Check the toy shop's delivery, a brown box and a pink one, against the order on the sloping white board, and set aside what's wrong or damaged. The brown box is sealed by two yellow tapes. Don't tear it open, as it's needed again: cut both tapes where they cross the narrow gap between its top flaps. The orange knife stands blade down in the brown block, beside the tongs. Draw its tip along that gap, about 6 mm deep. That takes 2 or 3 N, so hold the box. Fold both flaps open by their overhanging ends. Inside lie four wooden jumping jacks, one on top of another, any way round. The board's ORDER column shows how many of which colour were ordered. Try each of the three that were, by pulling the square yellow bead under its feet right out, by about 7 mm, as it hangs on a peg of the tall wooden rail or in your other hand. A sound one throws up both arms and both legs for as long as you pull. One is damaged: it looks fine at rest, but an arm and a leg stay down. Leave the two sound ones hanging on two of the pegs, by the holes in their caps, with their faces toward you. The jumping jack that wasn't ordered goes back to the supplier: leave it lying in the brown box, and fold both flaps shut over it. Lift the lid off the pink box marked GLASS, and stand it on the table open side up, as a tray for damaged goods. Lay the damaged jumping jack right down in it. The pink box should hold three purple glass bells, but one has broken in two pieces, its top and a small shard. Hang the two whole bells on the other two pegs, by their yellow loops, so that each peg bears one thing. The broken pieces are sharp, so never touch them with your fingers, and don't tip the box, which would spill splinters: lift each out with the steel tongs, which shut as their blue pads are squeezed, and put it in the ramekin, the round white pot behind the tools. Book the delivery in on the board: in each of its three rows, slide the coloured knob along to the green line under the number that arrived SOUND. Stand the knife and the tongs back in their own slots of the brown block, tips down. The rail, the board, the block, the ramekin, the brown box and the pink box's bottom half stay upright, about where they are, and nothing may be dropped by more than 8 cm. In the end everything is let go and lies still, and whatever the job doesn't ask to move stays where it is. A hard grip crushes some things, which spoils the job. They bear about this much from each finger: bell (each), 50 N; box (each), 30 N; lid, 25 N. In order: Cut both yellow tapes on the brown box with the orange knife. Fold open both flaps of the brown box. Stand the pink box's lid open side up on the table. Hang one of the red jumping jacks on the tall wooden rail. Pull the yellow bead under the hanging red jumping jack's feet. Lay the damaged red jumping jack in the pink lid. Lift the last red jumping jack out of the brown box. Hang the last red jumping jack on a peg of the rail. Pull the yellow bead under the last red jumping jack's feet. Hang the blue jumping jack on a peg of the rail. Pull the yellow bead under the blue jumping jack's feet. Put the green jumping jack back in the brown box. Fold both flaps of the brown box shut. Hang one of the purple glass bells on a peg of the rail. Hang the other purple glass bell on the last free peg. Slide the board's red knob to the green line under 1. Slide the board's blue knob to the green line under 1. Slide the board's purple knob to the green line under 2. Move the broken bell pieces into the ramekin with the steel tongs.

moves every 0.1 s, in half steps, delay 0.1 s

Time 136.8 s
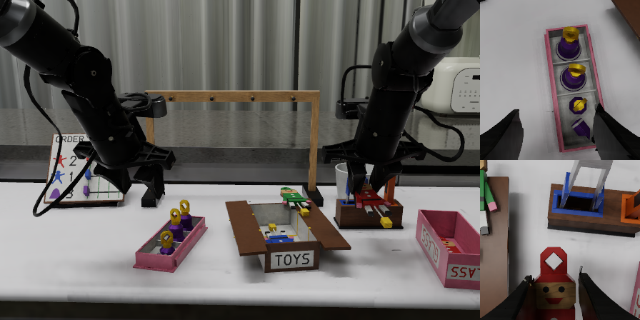C515 R548562421496589544599499511030 L460558412521585549592500460050

R523598447460508502490
R513602447462506502490
R503594450466504502490
R497584454468502502490
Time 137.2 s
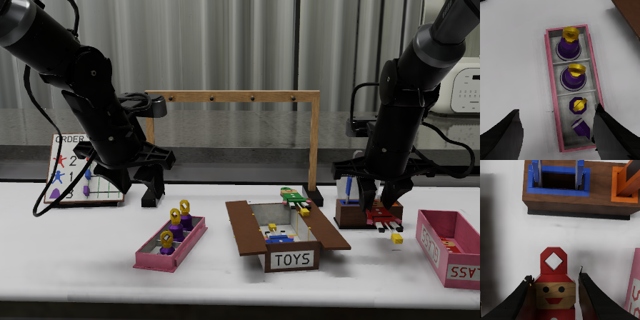C515 R552570419498593537600499508030 L460558412521585549592500460050

R498574456472502504490
R496568456474502503490
R496562458476502503490
R496558456476502503490
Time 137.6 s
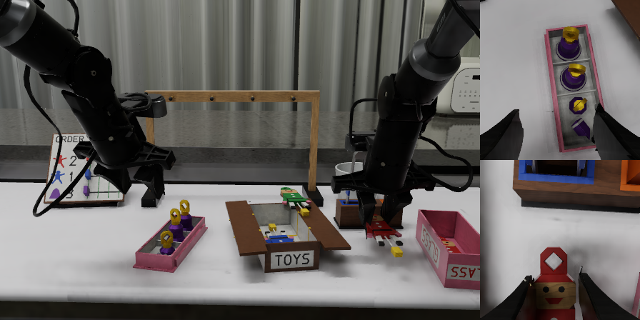C515 R552574419498593536600499508030 L460558412521585549592500460050

R495552454476502503490
R495548454476502503490
R495546454476502503490
R495546454476502503490
